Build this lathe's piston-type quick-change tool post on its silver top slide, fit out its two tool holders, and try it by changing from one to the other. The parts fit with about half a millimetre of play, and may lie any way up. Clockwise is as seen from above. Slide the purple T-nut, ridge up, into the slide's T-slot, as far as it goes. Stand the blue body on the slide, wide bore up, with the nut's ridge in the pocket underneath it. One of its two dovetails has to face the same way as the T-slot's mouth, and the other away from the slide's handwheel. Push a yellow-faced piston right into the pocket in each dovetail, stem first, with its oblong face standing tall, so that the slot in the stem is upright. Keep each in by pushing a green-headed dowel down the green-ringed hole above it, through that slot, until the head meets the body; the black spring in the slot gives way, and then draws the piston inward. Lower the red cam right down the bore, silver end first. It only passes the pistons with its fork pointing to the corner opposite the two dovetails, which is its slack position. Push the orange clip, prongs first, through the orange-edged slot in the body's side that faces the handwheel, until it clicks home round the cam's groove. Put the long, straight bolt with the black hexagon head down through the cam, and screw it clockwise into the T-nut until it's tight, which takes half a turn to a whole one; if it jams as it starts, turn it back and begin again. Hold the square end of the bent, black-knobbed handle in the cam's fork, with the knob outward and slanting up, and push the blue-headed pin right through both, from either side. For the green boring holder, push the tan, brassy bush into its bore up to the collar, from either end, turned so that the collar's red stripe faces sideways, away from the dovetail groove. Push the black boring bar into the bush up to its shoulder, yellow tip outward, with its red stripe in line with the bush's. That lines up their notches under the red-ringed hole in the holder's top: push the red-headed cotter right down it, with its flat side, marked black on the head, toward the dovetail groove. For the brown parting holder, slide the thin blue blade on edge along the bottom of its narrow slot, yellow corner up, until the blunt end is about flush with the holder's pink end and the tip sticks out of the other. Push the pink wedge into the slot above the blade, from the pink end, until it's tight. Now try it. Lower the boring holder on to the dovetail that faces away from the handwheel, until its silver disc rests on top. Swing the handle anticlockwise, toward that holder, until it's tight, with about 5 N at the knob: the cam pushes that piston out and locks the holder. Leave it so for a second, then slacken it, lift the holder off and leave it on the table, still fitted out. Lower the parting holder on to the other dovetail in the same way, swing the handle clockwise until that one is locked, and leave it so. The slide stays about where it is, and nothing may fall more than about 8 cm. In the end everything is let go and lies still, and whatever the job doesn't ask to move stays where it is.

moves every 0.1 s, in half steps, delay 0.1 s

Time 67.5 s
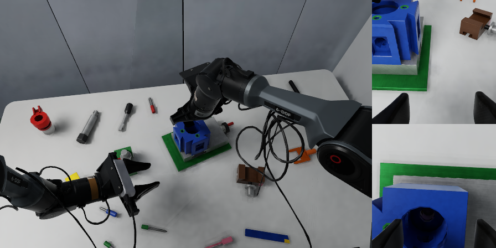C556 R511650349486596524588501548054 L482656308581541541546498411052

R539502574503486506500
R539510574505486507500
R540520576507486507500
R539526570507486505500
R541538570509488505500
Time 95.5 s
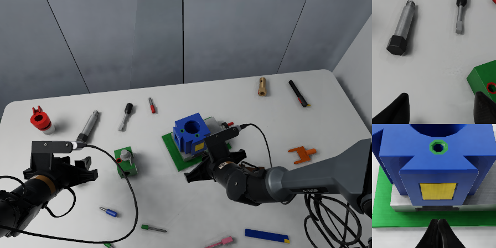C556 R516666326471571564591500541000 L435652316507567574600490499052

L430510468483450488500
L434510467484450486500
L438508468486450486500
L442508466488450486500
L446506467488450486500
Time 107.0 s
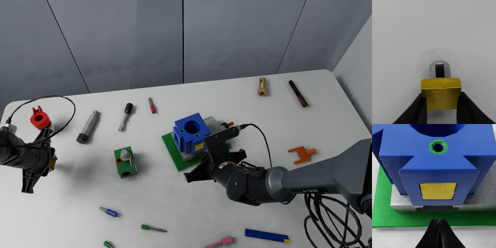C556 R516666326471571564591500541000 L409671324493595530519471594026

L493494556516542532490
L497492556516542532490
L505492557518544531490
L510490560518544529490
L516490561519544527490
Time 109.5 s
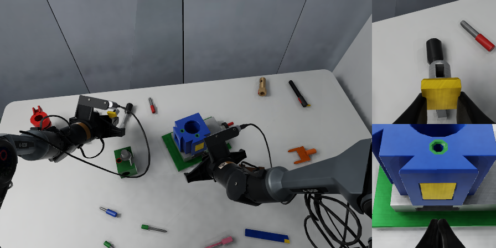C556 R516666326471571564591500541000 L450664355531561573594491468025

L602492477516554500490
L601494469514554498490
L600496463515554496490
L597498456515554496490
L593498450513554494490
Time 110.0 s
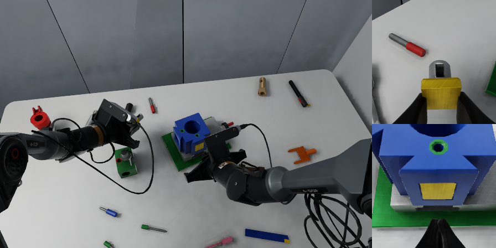C556 R516666326471571564591500541000 L467663350553557563578495438025

L590502443513554494490
L583504440511550493490
L565502454509538495490
L552504456507532495490
L544506459505528495490
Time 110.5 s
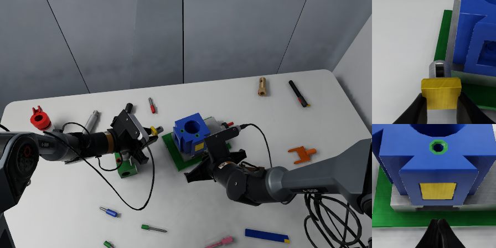C556 R516666326471571564591500541000 L480664342570553548556499417025

L539508461505526495490
L537508463505524495490
L533508466505522495490
L528508471503516494490
L527504481501512494490
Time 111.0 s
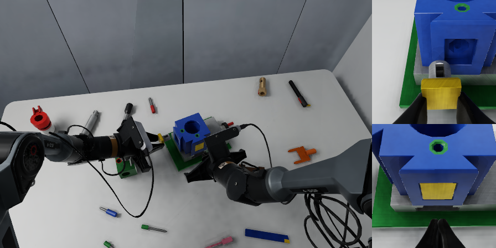C556 R516666326471571564591500541000 L485666337576552540545502411025

L528500490501508494490
L525498491499506494490
L527496495499506494490
L526496499499504494490
L522498499499502494490
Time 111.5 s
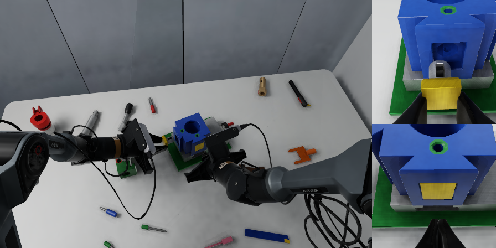C556 R516666326471571564591500541000 L487666336577551537542502409025

L517500496499502494490
L513500496
L511498495
L510498497
L510498497
L510498497
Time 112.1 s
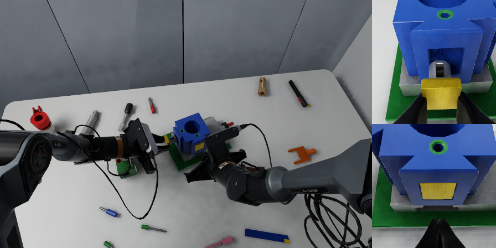C556 R516666326471571564591500541000 L489667336578551537542502409025

L508496497
L504496499
hold
hold
hold
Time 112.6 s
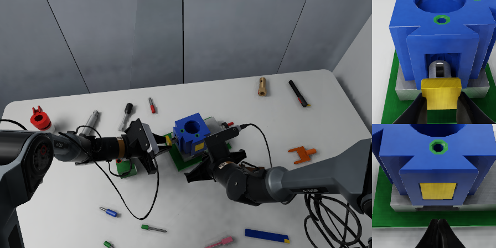C556 R516666326471571564591500541000 L490666336579549536541500409025

hold
L502500500
L504498501
L504498501
L506498501
L504498501
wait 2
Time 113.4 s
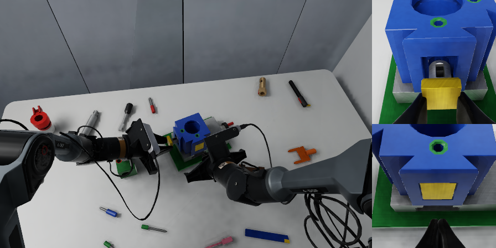C556 R516666326471571564591500541000 L491666336579549536541500409025

hold
L502500502
L503500504
L503500504
L503500504
L503502504
L505502505
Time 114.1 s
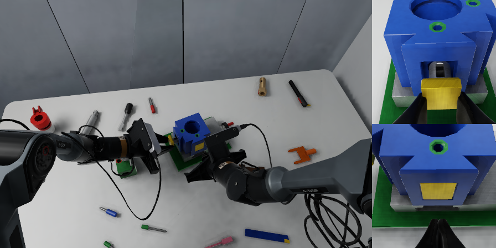C556 R516666326471571564591500541000 L492666336580549536541501409025

L505502505
L507502505
L505500505
L504500503
hold
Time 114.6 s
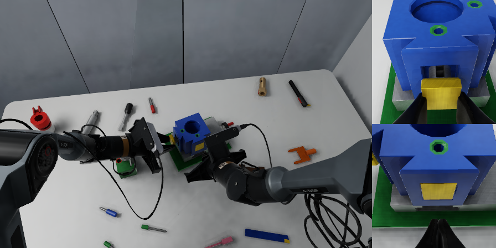C556 R516666326471571564591500541000 L493666337579549536541502409025

hold
L503500504
L509500505
L509500505
L507500505
L505502505
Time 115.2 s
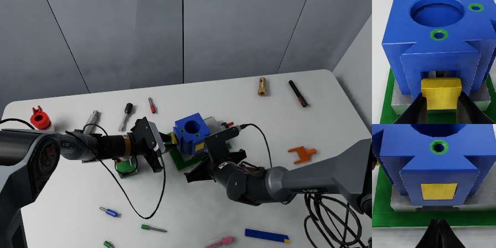C556 R516666326471571564591500541000 L494666337579549536541501409025

L505502505
L504502503
hold
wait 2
L500502502500498500514
L500502502500498502512
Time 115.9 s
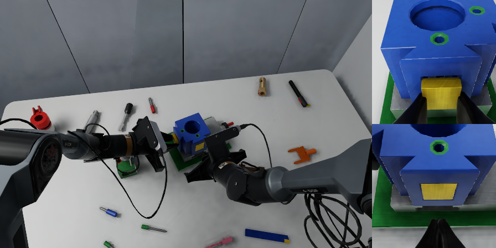C556 R516666326471571564591500541000 L495666337579549536541501409026

L492494499500498502510
L487486494
L473470488
L462458481
L468470482
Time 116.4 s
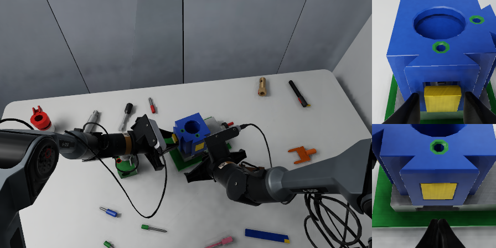C556 R516666326471571564591500541000 L493663337579549537542502409036

L480486487
L489498489
L493500489
L493500489
L493500491
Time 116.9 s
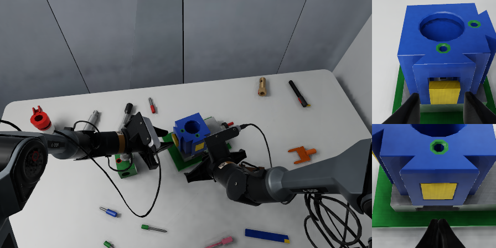C556 R516666326471571564591500541000 L491660337578549538542502409036

L495500493
L497498496
hold
hold
hold
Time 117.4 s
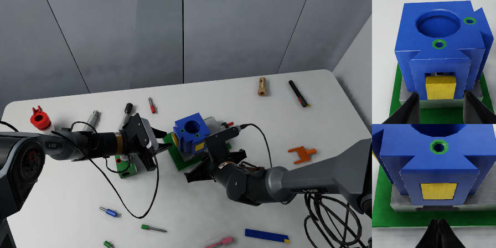C556 R516666326471571564591500541000 L490660335579550537542502409036

hold
R491472489506492503500 L502516500498500498464
R485446480509482505500 L506532501496498497464
R479432473511476506500 L506544503496496499479
R481448479510480503500 L505538505
R483458480508480501500 L503522504
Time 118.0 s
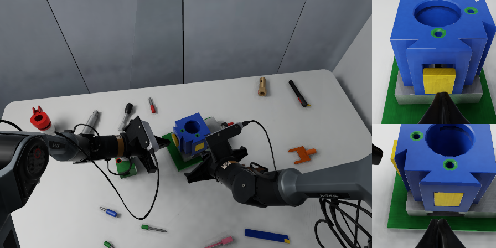C556 R514658324465567565588502547000 L490664335579550537543499409000

R487464478508482501500 L504512503
R489464478508482501500 L504510501
R490468481508484501500 L504510501
R492474485506486499500 L506510501
R492480487504488499500 L504508501
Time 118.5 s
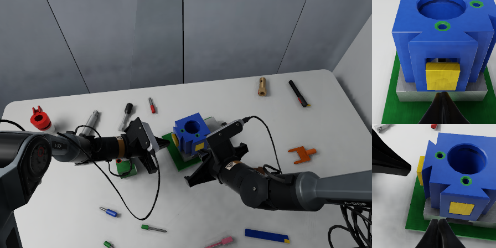C556 R512650321457563564584501555000 L490665336578549537543499410000

R492482487504490499500 L502506500
R494484487504492501500 L500504502
R495484489504492501500
R495486489502492500500
R495490491502494498500
